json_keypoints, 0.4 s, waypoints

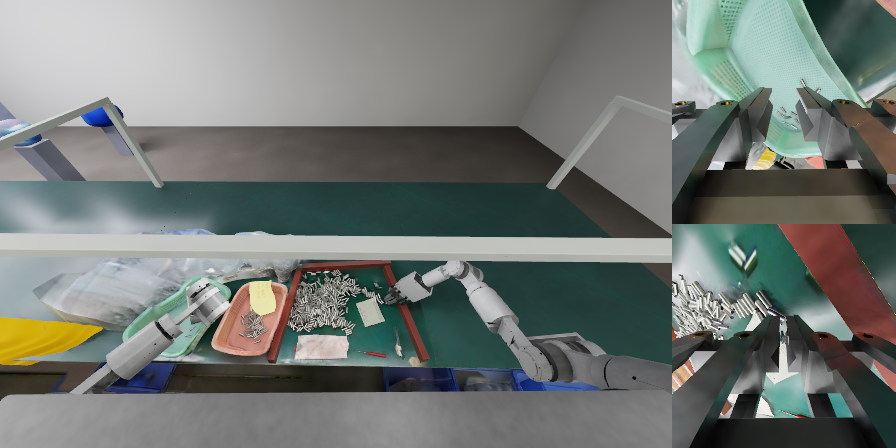R 581 -226 45, 14 45 -88, -49 -74 -46, 5. L 489 533 139, 21 49 -84, -85 -33 -41, 23. Base. Camera 103 -1 966, 72 0 -70, 0 -100 -1
{"right": {"points": [564.2, -280.2, 150.6, 587.1, -216.7, 50.5, 574.7, -235.4, 39.0]}, "left": {"points": [464.3, 474.1, 240.6, 471.0, 525.9, 130.4, 507.8, 540.4, 147.9]}, "base": [0.0, 0.0, 0.000]}

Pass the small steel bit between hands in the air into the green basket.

{"right": {"points": [509.7, -248.9, 161.9, 534.9, -171.0, 73.4, 532.2, -189.0, 59.8]}, "left": {"points": [464.4, 474.1, 240.5, 471.3, 525.9, 130.4, 507.6, 540.2, 147.7]}}
